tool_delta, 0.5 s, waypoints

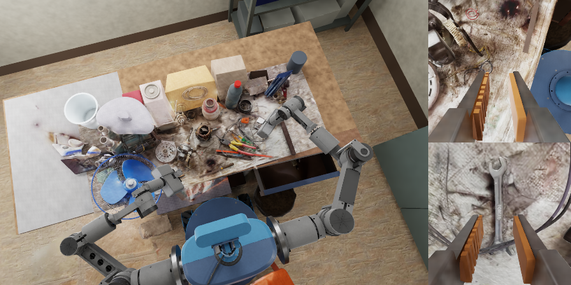R 256 1305 397, -12 99 8, 57 0 82, 22. L -160 1230 144, 42 85 32, 59 1 -80, 14. Camera 1348, 0 97 24, 100 0 0

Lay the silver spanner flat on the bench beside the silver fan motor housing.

R499496527499500500501 L502502501500500500499
